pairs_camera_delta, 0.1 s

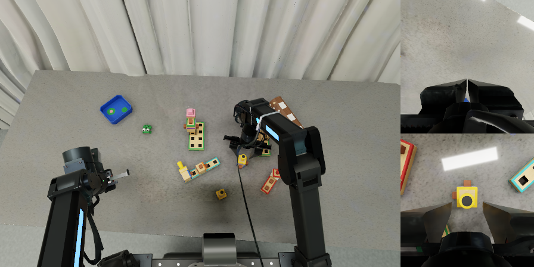R 166 85 930, -5 66 75, -97 -22 13, 47. L -290 151 747, -10 16 98, -95 29 -14, 2. Camera 936, -2 -43 -90

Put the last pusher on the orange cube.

R: position x=+0 y=-16 z=-24 rotation rx=+0.1 ry=+0.2 rz=+0.4 grip=+7 | L: position x=+0 y=+0 z=+0 grip=+1
